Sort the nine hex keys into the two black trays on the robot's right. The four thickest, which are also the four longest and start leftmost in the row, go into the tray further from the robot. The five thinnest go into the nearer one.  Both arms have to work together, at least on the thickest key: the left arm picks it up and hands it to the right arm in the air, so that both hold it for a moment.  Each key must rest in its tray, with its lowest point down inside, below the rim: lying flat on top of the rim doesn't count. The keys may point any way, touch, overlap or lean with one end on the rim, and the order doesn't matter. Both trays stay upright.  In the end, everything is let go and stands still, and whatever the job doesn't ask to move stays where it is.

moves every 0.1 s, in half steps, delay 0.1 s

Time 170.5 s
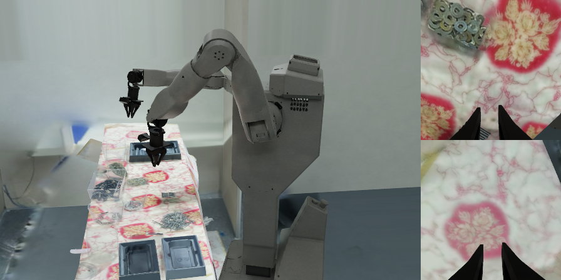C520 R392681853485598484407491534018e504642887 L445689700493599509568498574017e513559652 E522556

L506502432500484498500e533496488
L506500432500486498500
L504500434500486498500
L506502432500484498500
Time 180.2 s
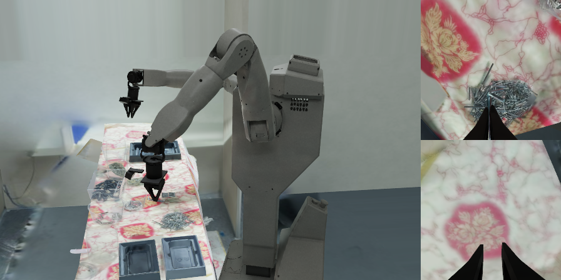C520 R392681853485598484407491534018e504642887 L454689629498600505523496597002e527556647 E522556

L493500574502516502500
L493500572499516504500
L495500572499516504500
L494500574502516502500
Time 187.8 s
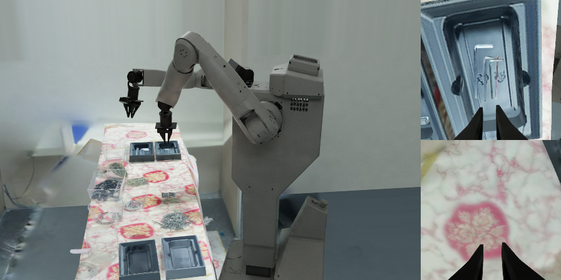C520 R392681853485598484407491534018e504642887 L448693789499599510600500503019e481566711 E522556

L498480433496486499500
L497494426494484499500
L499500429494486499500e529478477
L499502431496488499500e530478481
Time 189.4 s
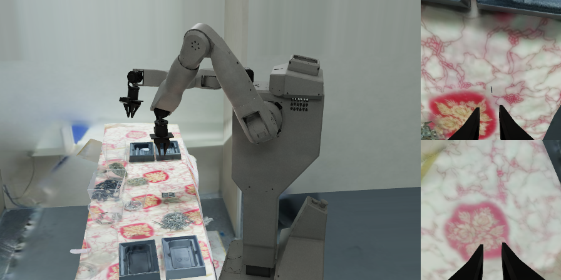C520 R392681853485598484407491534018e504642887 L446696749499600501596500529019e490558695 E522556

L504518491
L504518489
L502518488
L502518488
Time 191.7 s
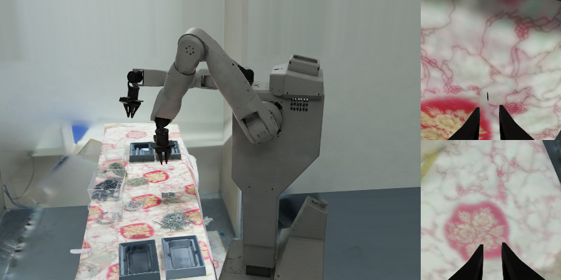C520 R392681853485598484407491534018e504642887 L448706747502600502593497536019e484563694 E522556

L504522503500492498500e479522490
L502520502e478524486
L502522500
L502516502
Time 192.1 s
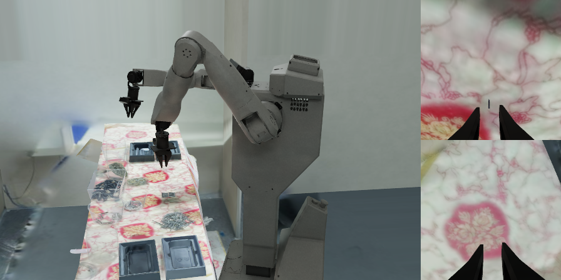C520 R392681853485598484407491534018e504642887 L448709746502600502592497539019e482565693 E522556

L500514502
L500512502
L499514504e486518489
L499514504e484520487
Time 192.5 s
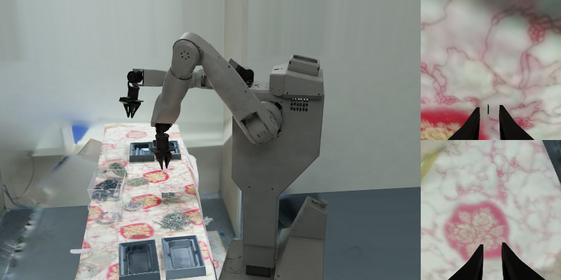C520 R392681853485598484407491534018e504642887 L448711746502600500592498539019e480567692 E522556

L499512504
L501512506
L499510504
L499510504
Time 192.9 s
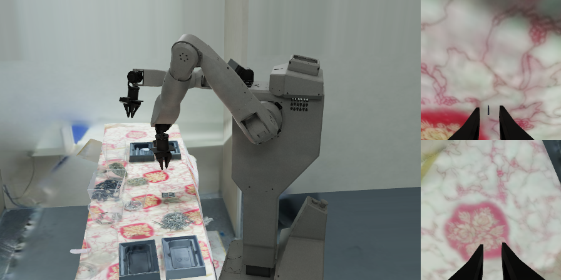C520 R392681853485598484407491534018e504642887 L448711746503600501592497539018e479568691 E522556

L501510506
L501510506
L499510504
L499510504
L501510506
L501510506
L501510504
L499510504
L499510506
L499512506500502500495
L499512504500502500495
L499512504502502500492
L501512506502500498495
L502510509
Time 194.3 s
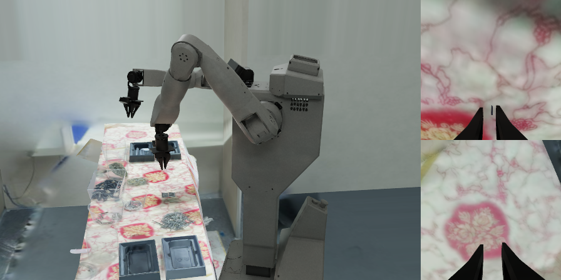C520 R392681853485598484407491534018e504642887 L447711746502600500592498538009e479568691 E522556

L505510507
L505512507
L503510507
L503510507502500500495
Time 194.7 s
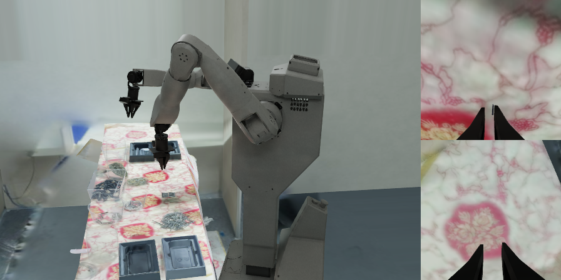C520 R392681853485598484407491534018e504642887 L447711745502600500592499539007e479568691 E522556

L503510507502500500495
L504510509502500498495
L505510505
L505510505
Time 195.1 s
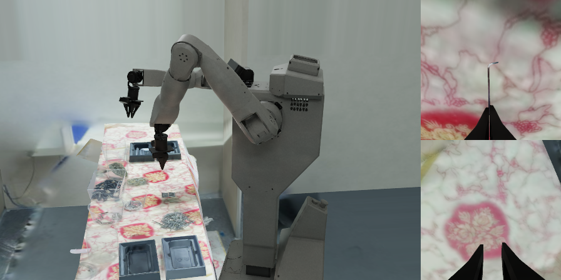C520 R392681853485598484407491534018e504642887 L446711746501600500592499539001e479568691 E522556

L505510505
L505506505502502498506
L505502505
L505494507
L505486505
L506474503
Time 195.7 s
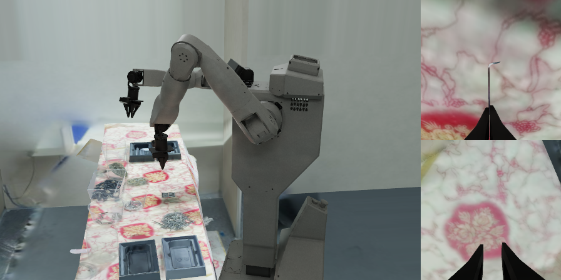C520 R392681853485598484407491534018e504642887 L447710746502600501592498538001e480567690 E522556

L502464502
L497450504
L497444504
L497462504
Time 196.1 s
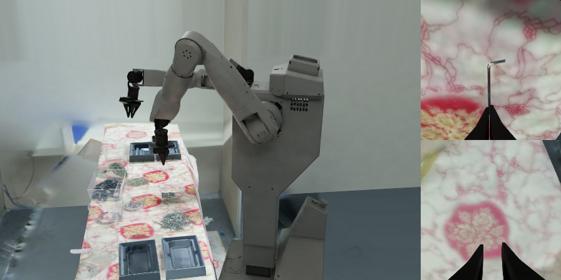C520 R392681853485598484407491534018e504642887 L447701746502600501592497539001e484564689 E522556

L497484504
hold
L504504501
L502504500
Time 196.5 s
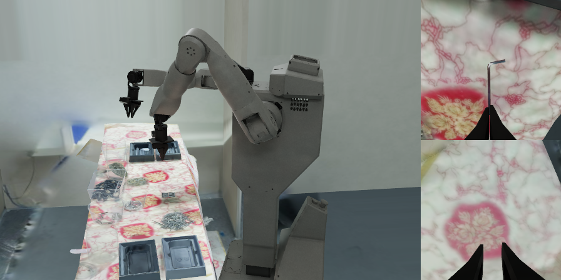C520 R392681853485598484407491534018e504642887 L447699747502600501592498538001e487562689 E522556

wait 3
L500488520500502500507
L499474538500506500500
L498470557502510502500
L493474562501510504500e515486552
L496484564501510504500e511488561
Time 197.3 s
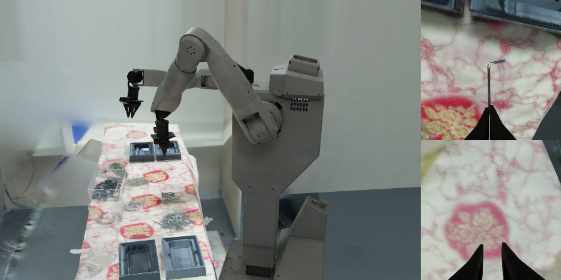C520 R392681853485598484407491534018e504642887 L448695756503600502594496534001e487561693 E522556

L496490566499510504500
L499498571502510502500
L498504569502510502500
L502510565500510502500
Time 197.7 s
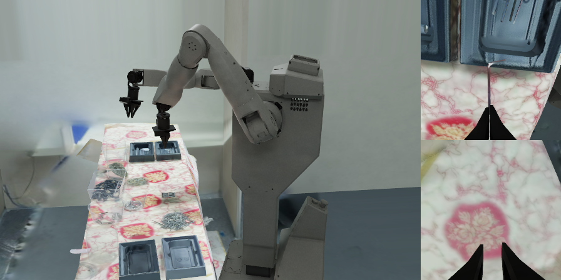C520 R392681853485598484407491534018e504642887 L447692769500600504596499527001e488560703 E522556

L504510568500508502500
L501508569502508502500
L499508569502510502500
L500516565502510502500
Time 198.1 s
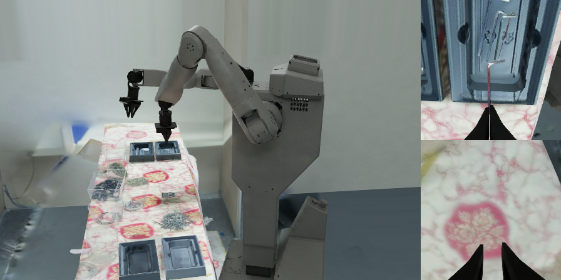C520 R392681853485598484407491534018e504642887 L448693783500600505598499521001e485563712 E522556

L500522565500510502500
L501540551500508500500
L499550536e463544526
L500546520e465540512
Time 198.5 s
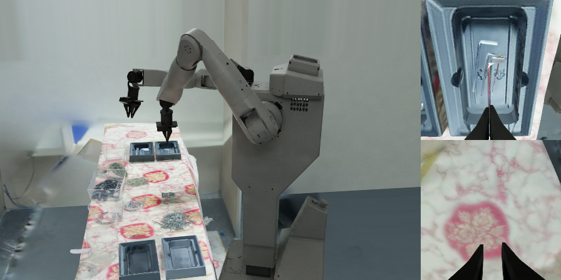C520 R392681853485598484407491534018e504642887 L449699795499600506599500515001e481568720 E522556

L501542508
L499534504
L496528501
L496524501
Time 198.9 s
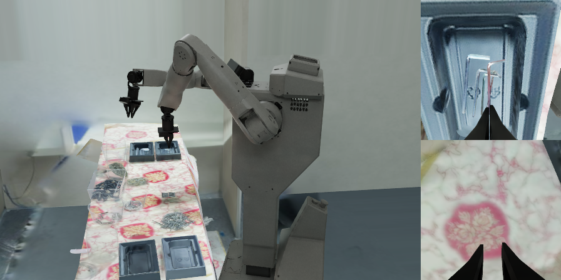C520 R392681853485598484407491534018e504642887 L449704795500600506599499515001e477573721 E522556

L498522502e484520499
L498524500e484520497
L498522500
L498518500
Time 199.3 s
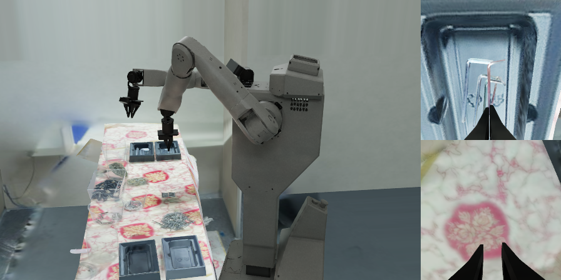C520 R392681853485598484407491534018e504642887 L449708795501600505599499515001e475575722 E522556

L496516499
L496510501500502502514
L496508499500502502509
L496504499500500502505
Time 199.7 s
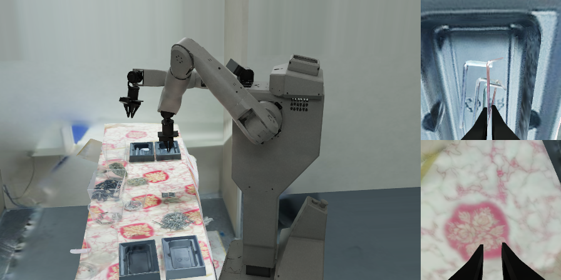C520 R392681853485598484407491534018e504642887 L449709795500600505599499515010e474576722 E522556

L498504502
L498504502
L498504500
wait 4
L498482500
L500460500
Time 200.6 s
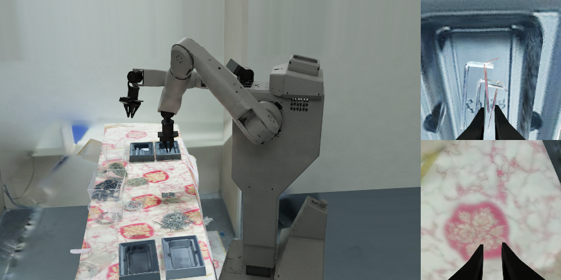C520 R392681853485598484407491534018e504642887 L449708795500600504599500515010e476574721 E522556

L498444498502500500519
L496434497502500502519
L496434491502500500512
L498436489
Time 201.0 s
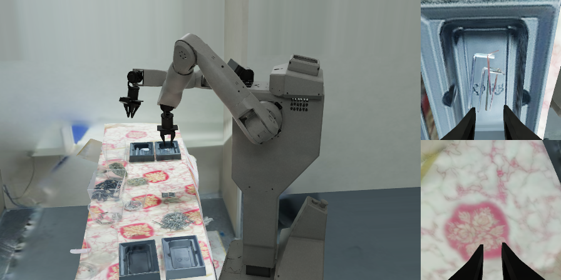C520 R392681853485598484407491534018e504642887 L448696795499600505599500515028e480569718 E522556

L500438490
L500436490
L501444492e542466492
L501452492e545466500
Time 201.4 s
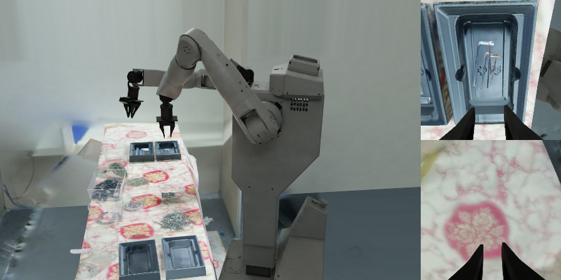C520 R392681853485598484407491534018e504642887 L449685794501600506599499515028e484564714 E522556

L499472496
L502492498
L502504498
L502508498
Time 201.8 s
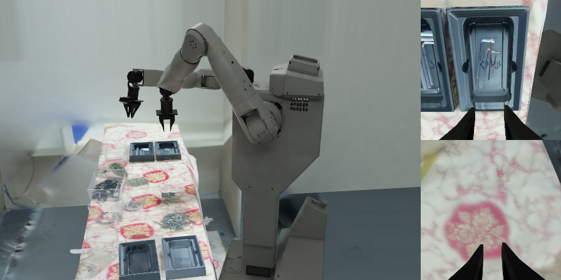C520 R392681853485598484407491534018e504642887 L448681793499600507599500515028e489560714 E522556

L502506498
L500506498
L500504498
hold
L500504498
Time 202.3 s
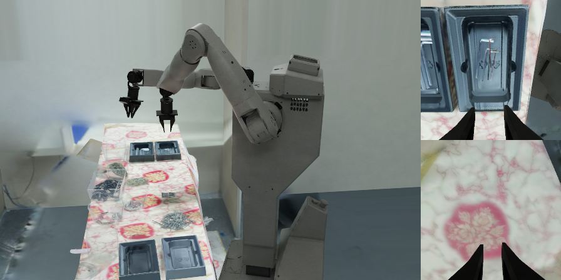C520 R392681853485598484407491534018e504642887 L448681793499600506599500515028e489560714 E522556

hold
hold
hold
hold
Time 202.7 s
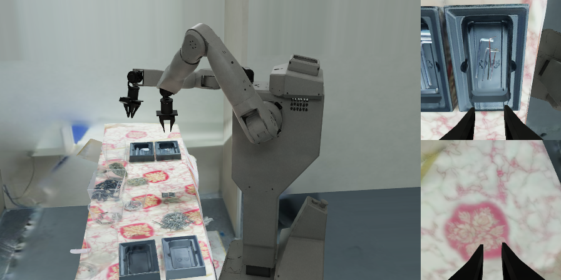C520 R392681853485598484407491534018e504642887 L448681793499600506599500515028e489560714 E522556

hold
hold
hold
hold
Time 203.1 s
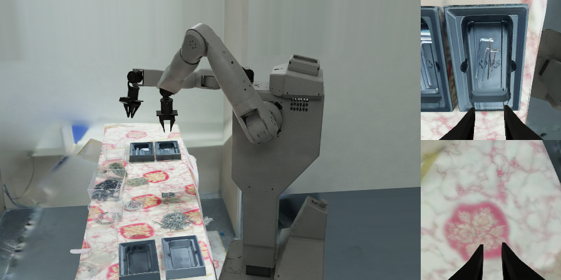C520 R392681853485598484407491534018e504642887 L448681793499600506599500515028e489560714 E522556

done
